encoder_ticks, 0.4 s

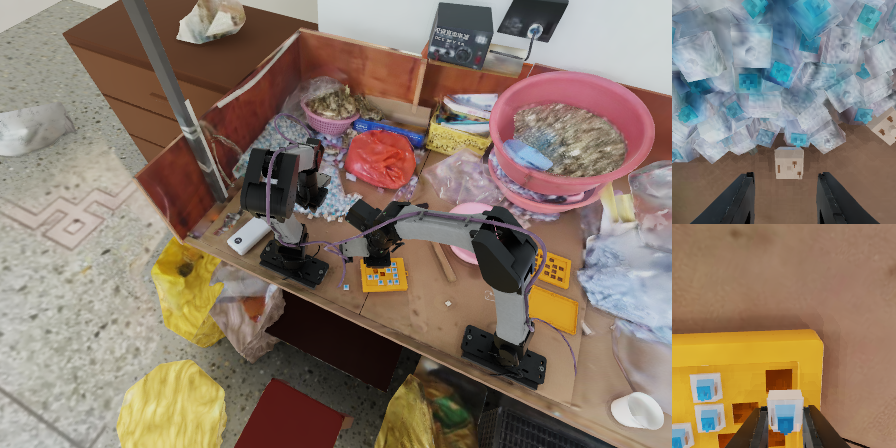R joints 77 116 83 -49 1 -41, 89 97 54, 4 13 -99, 88 47 10, 14. L joints 13 75 36 -50 0 13, 181 341 47, 2 0 -100, -1 -100 0, 24. Camera -353 0 928, 49 23 -84, 43 -90 0
2929,3371,2994,1487,2054,1582,14,2193,2901,2461,1477,2050,2197,24

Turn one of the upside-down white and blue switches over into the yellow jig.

2932,3374,2990,1477,2061,1584,8,2192,2902,2457,1467,2049,2190,24
